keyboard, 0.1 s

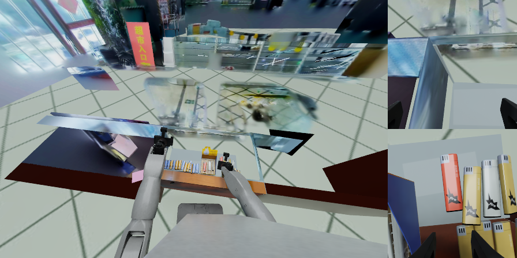R 237 921 285, 10 90 43, 97 0 -23, 32. L -229 726 439, -8 61 79, 99 17 -3, 89. Base. Camera 1003, -1 81 58, 100 1 0

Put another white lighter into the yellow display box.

R> d22 r1 w4 e1
